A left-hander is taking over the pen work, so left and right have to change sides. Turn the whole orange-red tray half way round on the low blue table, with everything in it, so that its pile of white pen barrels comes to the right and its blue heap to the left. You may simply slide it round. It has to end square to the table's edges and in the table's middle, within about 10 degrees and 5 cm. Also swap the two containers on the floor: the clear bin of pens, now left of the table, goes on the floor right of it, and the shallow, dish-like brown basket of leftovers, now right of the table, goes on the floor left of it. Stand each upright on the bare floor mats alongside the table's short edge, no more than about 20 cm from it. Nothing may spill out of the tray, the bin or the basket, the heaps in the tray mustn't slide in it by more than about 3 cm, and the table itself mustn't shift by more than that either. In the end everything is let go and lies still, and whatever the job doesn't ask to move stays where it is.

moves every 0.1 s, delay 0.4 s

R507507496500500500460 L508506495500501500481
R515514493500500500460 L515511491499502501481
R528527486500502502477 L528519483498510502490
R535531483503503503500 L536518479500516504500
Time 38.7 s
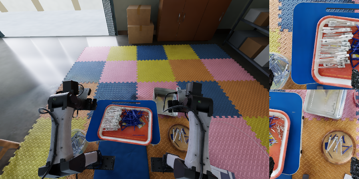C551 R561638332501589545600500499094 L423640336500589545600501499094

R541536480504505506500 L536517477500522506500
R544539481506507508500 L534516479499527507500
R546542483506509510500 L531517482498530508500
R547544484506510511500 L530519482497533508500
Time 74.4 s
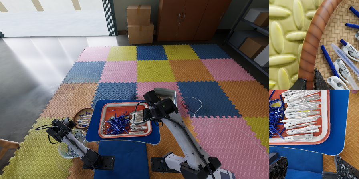C551 R520651321490596525599511496062 L331771356509586550570459558009

L510523502
L511523500
L512523499499503499491
L512523498499503499491
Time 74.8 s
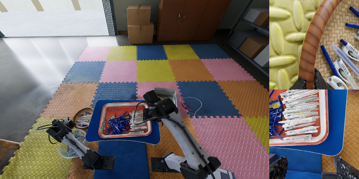C551 R520651321492596526599510496062 L331771356509585551570458558009

L512523498499503499491
L512521497499503499540
L512520496499503499540
L513513492498503498530
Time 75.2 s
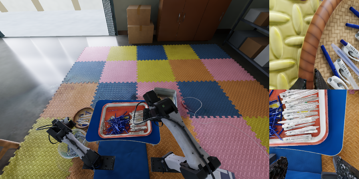C551 R520651321492596526599510496062 L331771357509585552570457558009

L500500500500500500505
hold
L500500499
L500499498
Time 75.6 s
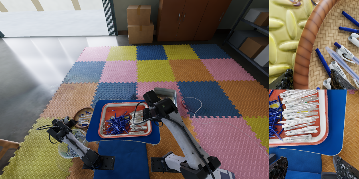C551 R520651321492596526599510496062 L331771359510583556570455555048

L500499498
L502498497
L502497497
L503497497
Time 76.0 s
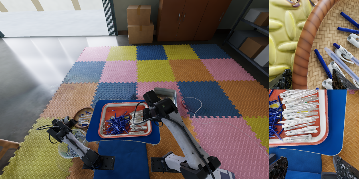C551 R520651321492596526599510496062 L331770359509582556571455555050

L503497497
L503497497
L503497497
L503497497
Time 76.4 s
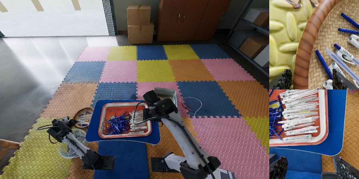C551 R520651321492596526599510496062 L330770359509582556571455555050

L503497497
L503497497
L503497497
L503497497
L503497497
L503497497
L503497497
L503497497
L503497497
L503497497
L503497497
L503496496498500499500
L504496494497501498500
L507490481494501498500
L510484469492501497500
L509456466491500497500
L504428470492498498500
L497402475492494501500
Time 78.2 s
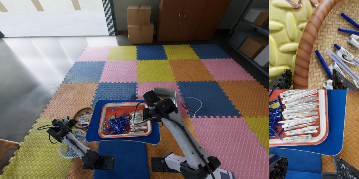C551 R520651321492596526599510496062 L330770359508582556571456555050

L489384482492491505500
L495395466491488506500
L508418446489486503500
L523455422487484499500
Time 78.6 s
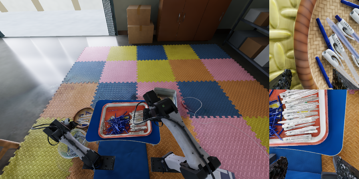C551 R520651321492596526599510496062 L336762349511588546569460561050

L524478410486483499500
L523487408486483501500
L516484414488485505500
L509478420490487508500
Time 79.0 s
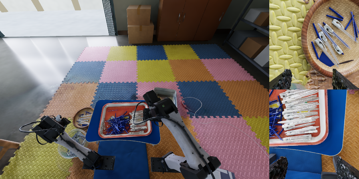C551 R520651321492596526599510496062 L336735338498592539565471571050

L506477421491489510500
L502482426494494509500
L502488431496498507500
L497492445498502506500
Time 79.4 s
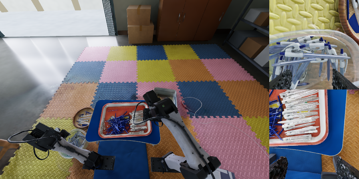C551 R520651321492596526599510496062 L346737308497597523550481585051

L498493455500504505500
L497490471501505504500
L499490481501505503500
L501490492501505502500
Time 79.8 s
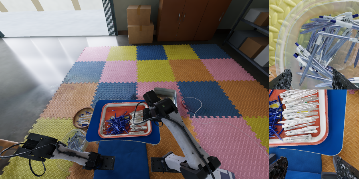C551 R520651321492596526599510496062 L348737285491598517541489590051

L502490498502504501500
L503490499502503501500
L503490499
L503490499
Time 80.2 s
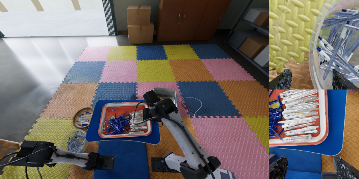C551 R520651321492596526599510496062 L346737277488598516543491590051

L503490499
L504490499
L504490499
L503490499
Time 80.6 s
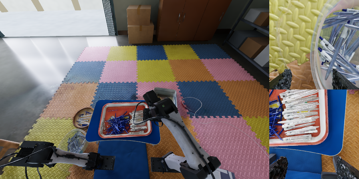C551 R520651321492596526599510496062 L346737277488598516545491589051

L504490499
L504490499
L504490499
L504490499
L504490499
L503490500
L501490502
L501493503
L503496504
L504497503
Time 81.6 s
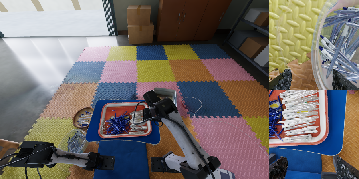C551 R520651321492596526599510496062 L346736276487598516545492589051

L503497503
L504497503
L503497503
L504497503
L504497503
L504497503
L504497503
L504497503
L503497503
L503498502
L503499501
L502500501
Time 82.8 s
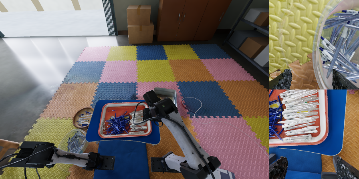C551 R520651321492596526599510496062 L346735276486598517546491589051

L502500500
L502500500
L502500500
L502500500
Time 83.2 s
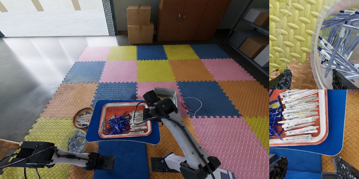C551 R520651321492596526599510496062 L346735276487598518546490588051

hold
hold
hold
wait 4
L498509502
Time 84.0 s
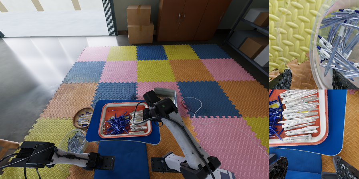C551 R520651321492596526599510496062 L346735276487598518546490588051

L498518503500499501500
L496527505
L497536506
L498539506
L497537507
L495530507
L494526507
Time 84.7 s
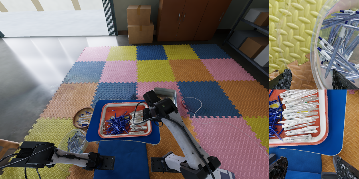C551 R520651321492596526599510496062 L346738277487597518546490588051

L494521507
L494519506
L495517506
L495516505
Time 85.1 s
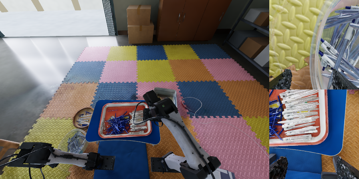C551 R520651321492596526599510496062 L346745277488598518546489588051

L496514505
L496514505
L496514505
L497514505
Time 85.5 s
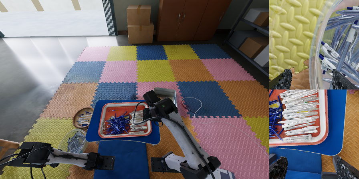C551 R520651321492596526599510496062 L346746277487598518546490588051

L497514505
L497514504
L497514504
L497514505
L497513504
L497513504
L497514504
L497514504
L497514505
L497513505
L497513504
L497513504
L497514504
L497514504
L497513504
L497513504
L497513505
L497514504
L497513504
L497513505
L497514504
L497516504
L497518504
L497519504
L497518504
L496517504
L495516504
L496515504
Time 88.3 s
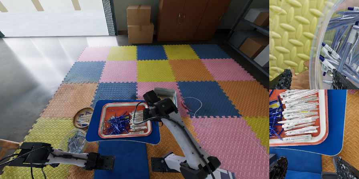C551 R520651321492596526599509496062 L346747278487598518546490588051

L496514504
L495513504
L496513504
L496513504
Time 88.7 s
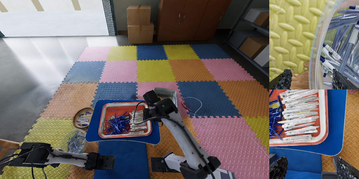C551 R520651321492596526599509496062 L346748278487598518546489588051

L496513504
L496513504
L496513504
L497511504
L496506502
L495501500
L496500499
L497501499
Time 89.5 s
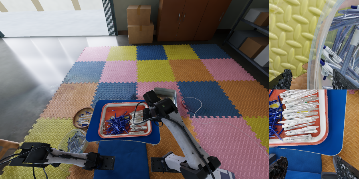C551 R520651321492596526599509496062 L346751279488598518545489588051

L498501499
hold
hold
hold
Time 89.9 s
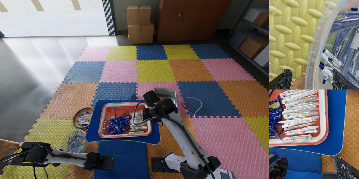C551 R520651321492596526599509496062 L345751279487597518545489589051

hold
hold
hold
hold
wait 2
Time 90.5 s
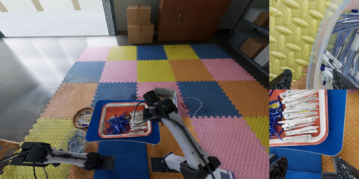C551 R520651321492596526599509496062 L345752279487597518545489589051

L500500499500500500460
L500500499500500500460
L500500499500500500468
L500500499500500500488
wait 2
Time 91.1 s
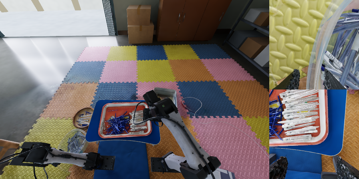C551 R520651321492596526599509496062 L345752279487597518545490589022

hold
L501495500
L500489501
L500477503
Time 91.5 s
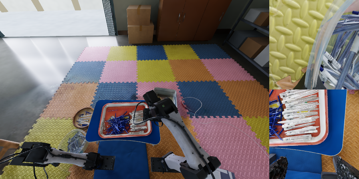C551 R520651321492596526599509496062 L345752279487597518544489589004

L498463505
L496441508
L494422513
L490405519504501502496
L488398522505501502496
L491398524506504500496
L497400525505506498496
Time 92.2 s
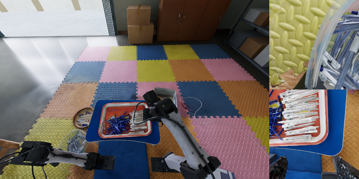C551 R520651321492596526599509496062 L345744278488598514545493589004

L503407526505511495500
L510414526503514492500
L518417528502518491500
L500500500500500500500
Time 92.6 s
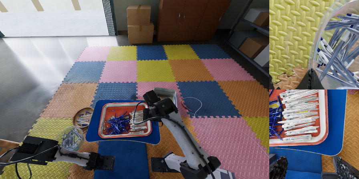C551 R520651321492596526599509496062 L335714284480597516549496587000

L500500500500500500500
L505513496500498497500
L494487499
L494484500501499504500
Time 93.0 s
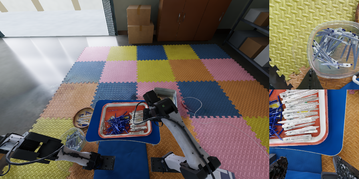C551 R520651321492596526599509496062 L328690292478596519559497581000

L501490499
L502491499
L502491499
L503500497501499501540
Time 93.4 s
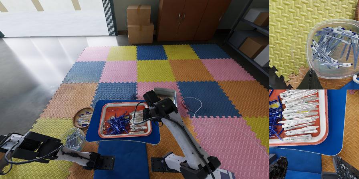C551 R520651321492596526599509496062 L330696291482597518558496581000

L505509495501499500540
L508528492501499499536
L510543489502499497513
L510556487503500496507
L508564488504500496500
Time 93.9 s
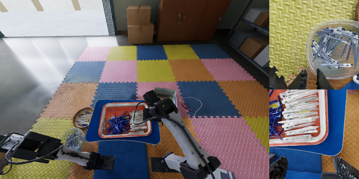C551 R520651321492596526599509496062 L330697291482597518558496581038

L508564490504501497500
L507558494505502499500
L503544497505502502500
L501535498505502504500
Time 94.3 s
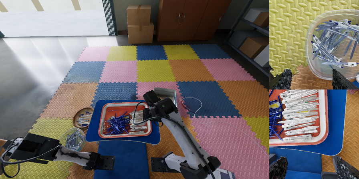C551 R520651321492596526599509496062 L334713286488598517556493583051

L500523500504501504500
L501517501504501503500
L501509502504501502500
L503505502504501500500
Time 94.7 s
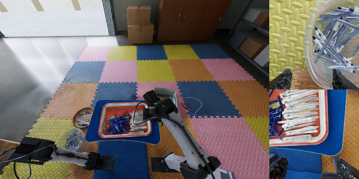C551 R520651321492596526599509496062 L337729283491598517556491582051

L505503502504501499500
L506503502504501498500
L507503502504501498500
L507503503504501498500
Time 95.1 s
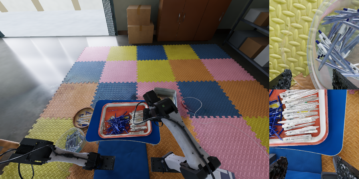C551 R520651321492596526599509496062 L335733282487598518557493582051

L506502503504501499500
L506502503504501499500
L506503503503501499500
L507503503503501498500
L508503502503500498500
L508503502503500498500
L508503503503500498500
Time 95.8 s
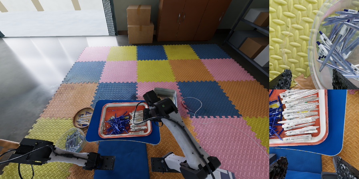C551 R520651321492596526599509496062 L335734282487598518557493582051

L508503502503500498500
L508503502503500498500
L508503502503500498500
L508503502503500498500
L508503502503500498500
L507502502503500498500
L504501502503500499500
L502500502
L502500501
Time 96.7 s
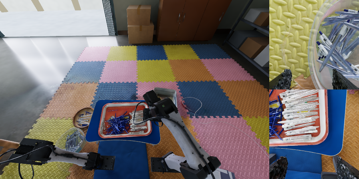C551 R520651321492596526599509496062 L336734282488597518557492582051

L501499501
hold
hold
L499507500
